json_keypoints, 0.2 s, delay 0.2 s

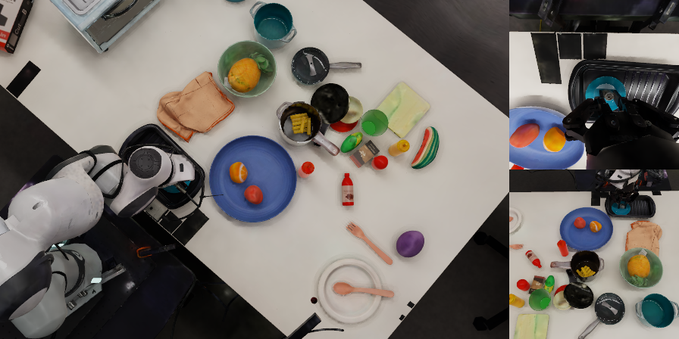R 369 -26 24, 0 1 -100, -1 100 1, 29. Camera 415 -299 1410, 9 8 -99, 66 -75 0
{"arm": {"points": [369.1, -27.8, 144.2, 369.5, -50.6, 23.9, 369.0, -2.1, 24.5]}}

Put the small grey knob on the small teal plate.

{"arm": {"points": [372.8, -26.7, 143.4, 373.4, -36.7, 23.4, 373.4, -16.7, 23.4]}}
